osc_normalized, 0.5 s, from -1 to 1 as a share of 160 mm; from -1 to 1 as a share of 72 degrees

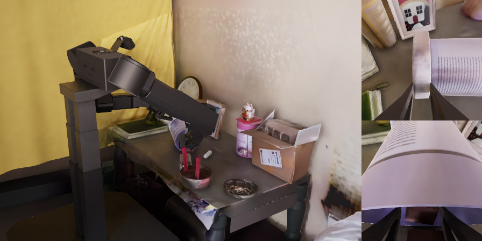R 481 101 47, 37 78 -51, 90 -43 0, 55. L 506 287 125, 70 -32 -64, -42 -91 0, 24. Camera -668 -1435 870, 55 76 -34, 81 -59 0

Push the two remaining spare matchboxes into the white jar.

[-0.167, -0.334, 0.221, -0.041, -0.095, 0.038, -0.10, 0.000, 0.000, 0.000, 0.000, 0.000, 0.000, 1.00]
